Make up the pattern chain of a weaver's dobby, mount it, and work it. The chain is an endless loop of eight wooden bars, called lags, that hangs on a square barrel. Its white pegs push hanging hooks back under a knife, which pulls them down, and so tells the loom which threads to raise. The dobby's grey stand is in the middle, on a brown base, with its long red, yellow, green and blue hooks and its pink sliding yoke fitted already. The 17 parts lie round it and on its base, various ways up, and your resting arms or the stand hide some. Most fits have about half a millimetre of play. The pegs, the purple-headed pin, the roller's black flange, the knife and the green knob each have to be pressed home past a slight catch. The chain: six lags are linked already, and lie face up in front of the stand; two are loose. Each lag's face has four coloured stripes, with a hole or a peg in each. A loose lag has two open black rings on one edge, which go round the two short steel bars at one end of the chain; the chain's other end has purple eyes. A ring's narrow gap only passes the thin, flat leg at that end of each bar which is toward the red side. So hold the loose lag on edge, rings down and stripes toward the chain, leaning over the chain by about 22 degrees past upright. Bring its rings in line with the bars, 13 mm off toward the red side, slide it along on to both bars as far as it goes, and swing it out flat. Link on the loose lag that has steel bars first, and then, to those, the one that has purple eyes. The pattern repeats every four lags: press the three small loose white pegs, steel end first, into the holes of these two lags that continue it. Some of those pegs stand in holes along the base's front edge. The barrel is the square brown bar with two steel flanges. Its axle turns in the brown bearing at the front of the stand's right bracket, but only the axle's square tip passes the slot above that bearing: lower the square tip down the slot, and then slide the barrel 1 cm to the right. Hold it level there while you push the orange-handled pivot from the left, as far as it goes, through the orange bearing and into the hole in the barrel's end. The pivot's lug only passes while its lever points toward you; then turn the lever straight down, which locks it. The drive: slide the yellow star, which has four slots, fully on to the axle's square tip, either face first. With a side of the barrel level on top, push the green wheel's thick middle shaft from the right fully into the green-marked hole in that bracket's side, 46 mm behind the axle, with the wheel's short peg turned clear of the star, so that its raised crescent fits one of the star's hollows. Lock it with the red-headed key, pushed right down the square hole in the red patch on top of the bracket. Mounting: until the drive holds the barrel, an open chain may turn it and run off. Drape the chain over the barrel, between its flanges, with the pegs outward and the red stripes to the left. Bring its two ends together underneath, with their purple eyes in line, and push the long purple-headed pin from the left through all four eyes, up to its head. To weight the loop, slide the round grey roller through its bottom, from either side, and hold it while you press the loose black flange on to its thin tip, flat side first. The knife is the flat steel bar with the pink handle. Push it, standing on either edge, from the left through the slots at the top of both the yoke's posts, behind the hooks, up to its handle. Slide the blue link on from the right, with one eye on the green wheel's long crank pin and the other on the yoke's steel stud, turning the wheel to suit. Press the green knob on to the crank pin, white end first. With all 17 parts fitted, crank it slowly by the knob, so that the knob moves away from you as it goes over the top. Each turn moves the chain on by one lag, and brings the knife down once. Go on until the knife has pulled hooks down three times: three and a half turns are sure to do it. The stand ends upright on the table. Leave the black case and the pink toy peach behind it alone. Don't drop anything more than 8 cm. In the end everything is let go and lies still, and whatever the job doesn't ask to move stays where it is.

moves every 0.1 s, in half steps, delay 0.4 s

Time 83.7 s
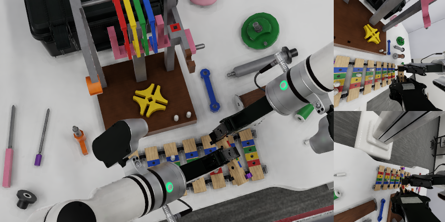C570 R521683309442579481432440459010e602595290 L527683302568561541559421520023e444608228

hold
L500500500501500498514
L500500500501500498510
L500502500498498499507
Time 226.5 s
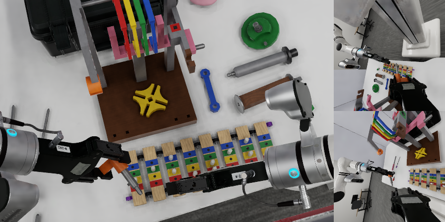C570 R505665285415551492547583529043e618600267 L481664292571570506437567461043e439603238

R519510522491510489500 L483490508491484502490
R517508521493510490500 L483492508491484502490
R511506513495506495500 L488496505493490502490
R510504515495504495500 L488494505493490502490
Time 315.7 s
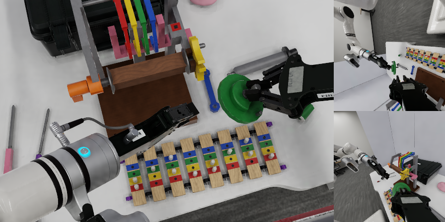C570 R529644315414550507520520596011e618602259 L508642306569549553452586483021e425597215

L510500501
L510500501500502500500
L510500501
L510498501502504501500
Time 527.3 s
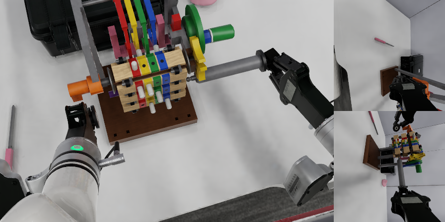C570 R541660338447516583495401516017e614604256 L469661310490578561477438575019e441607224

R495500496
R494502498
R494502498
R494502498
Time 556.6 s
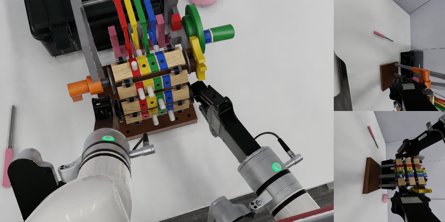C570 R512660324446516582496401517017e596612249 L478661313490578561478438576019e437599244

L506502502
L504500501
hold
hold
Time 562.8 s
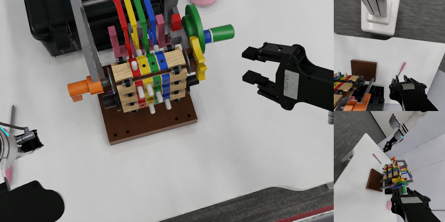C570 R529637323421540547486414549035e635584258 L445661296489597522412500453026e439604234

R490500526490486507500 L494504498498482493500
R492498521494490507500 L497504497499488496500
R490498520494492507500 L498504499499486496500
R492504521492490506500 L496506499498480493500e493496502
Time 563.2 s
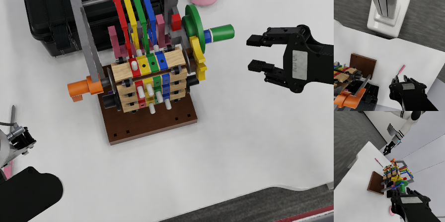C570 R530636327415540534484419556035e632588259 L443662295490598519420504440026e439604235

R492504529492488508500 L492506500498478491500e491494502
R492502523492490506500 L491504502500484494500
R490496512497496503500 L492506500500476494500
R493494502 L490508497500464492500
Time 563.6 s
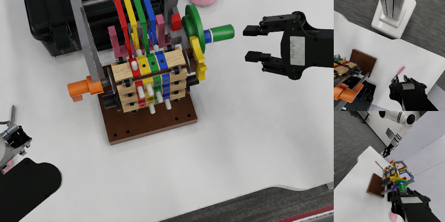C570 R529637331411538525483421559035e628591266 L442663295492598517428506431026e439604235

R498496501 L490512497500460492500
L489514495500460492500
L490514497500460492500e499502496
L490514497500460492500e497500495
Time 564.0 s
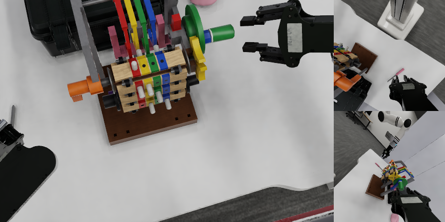C570 R528638335409537519482423562035e625592273 L440664294494599515441509420026e439604235

L488512497500462494500
L488514497502460494500
L492514500502460494500
L492514498500460492500
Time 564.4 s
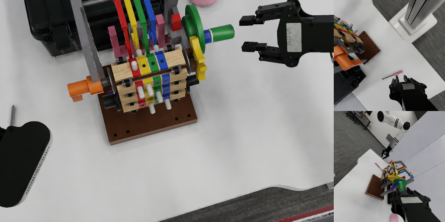C570 R528638335409537519482423561035e625592273 L438666294496599514468512406026e441605235

L492514498500462492500
L490514499502462494500e498502493
L490514499502460494500e496500493
L488512497502462494500
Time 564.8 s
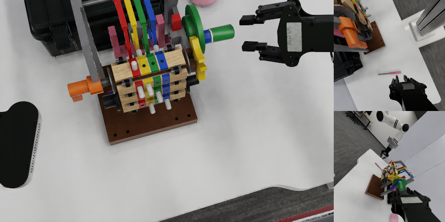C570 R528638335409537520482423561035e625592273 L436669293496599513497513401026e442606234

L488512497502460494500
L490514497500460492500
L492516498500460492500
L492514500502460494500
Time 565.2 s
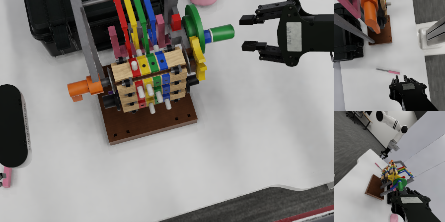C570 R528638335409537520482423561035e625592273 L434671292497599513526513404026e443606234

L494516500502462494500e496500493
L492518498502460494500e493500490
L491520495502462494500
L492522498502462492500
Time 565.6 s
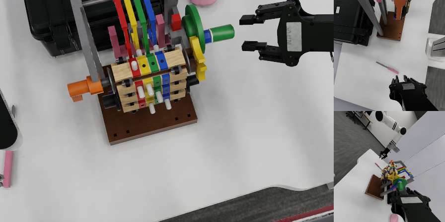C570 R528638335409536520482423561035e625592273 L432674292499599512553511416026e445607233

L496524499502462492500
L496524499502462494500
L499518498501476496500e494500490
L499516498501480496500e489498489
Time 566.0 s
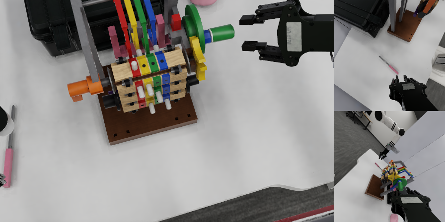C570 R528638335409536520482423561035e625592273 L430677291499599513575509435026e445608232

L494516498501476496500
L494516498501474496500
L498516499501476496500
L498516499501480496500
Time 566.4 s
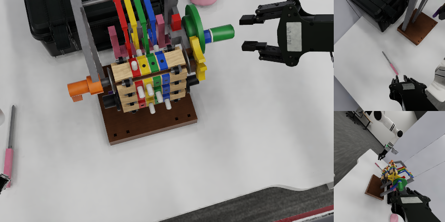C570 R528638335409536520482423561035e625592273 L430681291500599514588507453026e447609231

L498514499503482497500e489498487
L498512499503482497500e485498485
L497508497501488498500
L498506499501490498500
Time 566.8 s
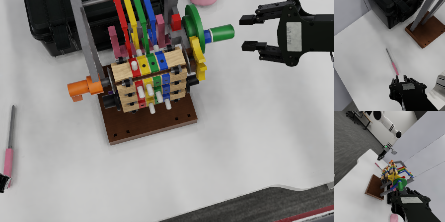C570 R528638335409536520482423561035e625592273 L429684291500599515595504469026e447609230

L498508499501488498500
L498510499501488498500
L498508499501488498500e488496492
L498508499501488498500e484496491
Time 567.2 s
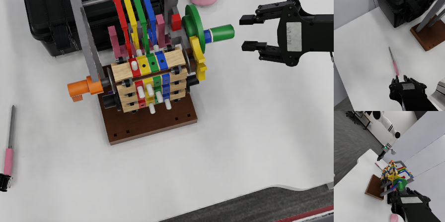C570 R528638335409536520482423561035e625592273 L429686291501599516598503480026e446609229

L496508499500492500500
L498508499500492500500
L500506500501494498500
L500506500501492498500
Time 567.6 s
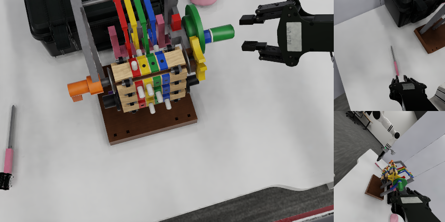C570 R528638335409536520482423561035e625592273 L428687291501599516599501489026e446609228

L500506500502490499500e490496491
L500508500502490499500e488496490
L496506499501490498500
L496506501501490498500
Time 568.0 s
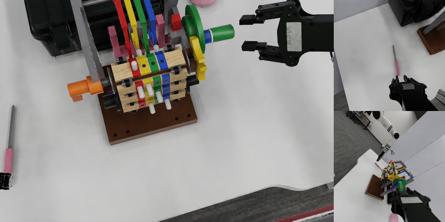C570 R528638335409536520482423561035e625592273 L428688290500599516600501494026e445609228

L498506501501490498500
L499504502
hold
hold
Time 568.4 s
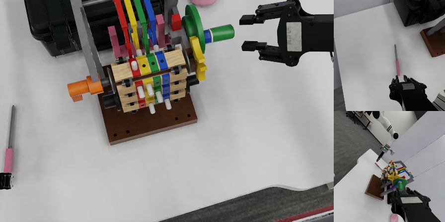C570 R528638335409536520482423561035e625592273 L428689290500599517600499501026e444608226

hold
R491504502 L501510504
R487506503 L500518506
R482508503 L500520506
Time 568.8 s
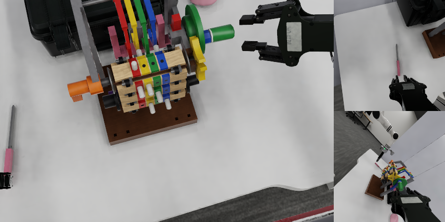C570 R528638335409536520482423561035e624592273 L428690290501599517600499504026e444608227

R484508504 L500518506
R485506502 L503518505
R487506503 L503516505e488496497
R489506501 L501512502e485494496
R491504502 L497510503
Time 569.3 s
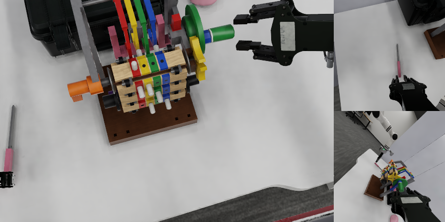C570 R525638336409536520482423561035e623592274 L427693291501599517600499505026e444608227

R491504502498500499500 L498510501
R491506502 L499510502
R491506502 L501510502
R492504500 L503508503
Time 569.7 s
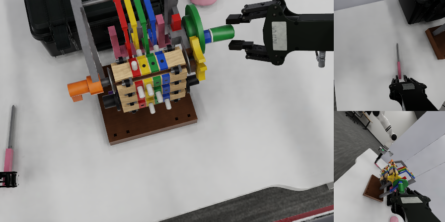C570 R523639336409536520482423561035e622593275 L428696292501599517600499505026e443608228

R492504500 L503508503
R494504500 L501508502e488496497
R494502500 L501506502e487494496
R496502501 L498502501501502502489
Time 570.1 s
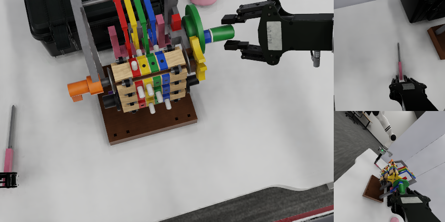C570 R522640337409537519482423562035e621594276 L427698292500599517600499505026e443608228

R494504500 L498504501502500501489
R494504500 L498504499500500500493
R494504500 L500506500
R494504500 L501504502
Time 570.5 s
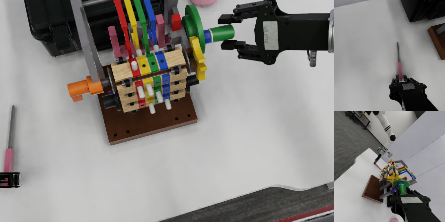C570 R521640337409537519482423562035e620594276 L428699292500599517600499505024e442607228

R494504500 L501504502
R494504500 L502506501
R496504501 L502504501
R498504499 Le490496497
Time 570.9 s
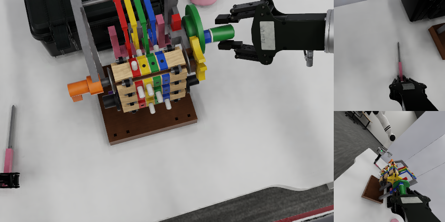C570 R519641337409536519482423562035e619594276 L428700292500599517600499505016e442607229

Le490496497
R498502499500500500474 L496502501
R498502499500500500474 L498504501
R500502500500500500483 L498502501500500500485
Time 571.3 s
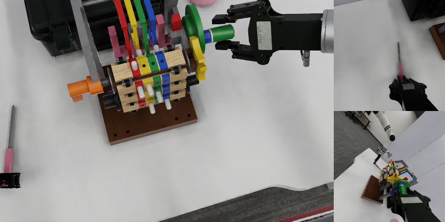C570 R519641337409536519482423562035e619594277 L428701292500599517600499505016e442607229

R500500500500500500489 L499500502500500500484
R500500500500500500489 L499500502502500501491
R500500500500500500489 L500500500502500501491
L500500500500500500491
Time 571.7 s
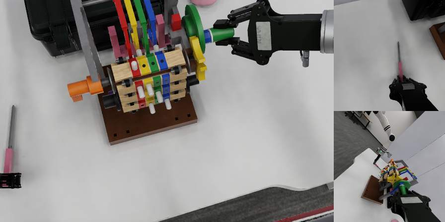C570 R518641337409536519483423562020e619595277 L428702292500599517600499505013e441607229

hold
hold
hold
hold
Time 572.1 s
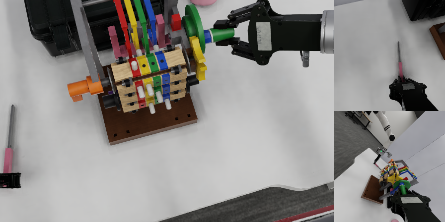C570 R519641337409536519482423562020e619595277 L428702292500598518600499505010e441607228

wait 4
L500488500
L500476500
R498498499 L498468501
L499470498500502500491
L498470499
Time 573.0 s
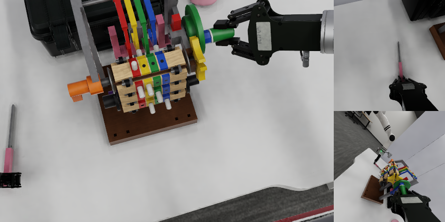C570 R519641337409536519482423562020e619595277 L428701292500599517600499505010e441607229

L496470499
R500500500 L496480499
L499480504502506501491
L504476509502514501491
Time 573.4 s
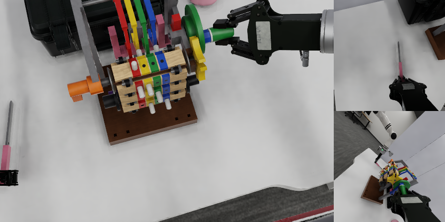C570 R518641337409536519483423562020e619595277 L428696292501599517600499504010e440606228

R500498500 L503472511499516502491
L503472511499516502491
L504470514502516501491
R499498502 L502480509502508501491
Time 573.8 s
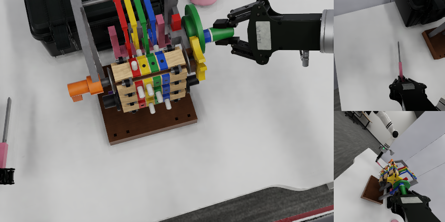C570 R518641337409536519483423562020e619595277 L428691293501598517600499501010e438605227

L501482511500510500491
L503478511499516502491
L504472516501518502491
L504472514500518500491
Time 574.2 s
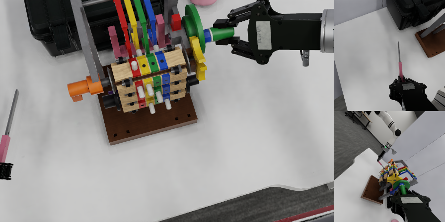C570 R518641337409537519482423562020e619594277 L429686295502598517600499490010e436604229

R499498502 L503476513500514500491
L503478513502514501491
R499496502 L503476511502516501491
L504472514500518500491
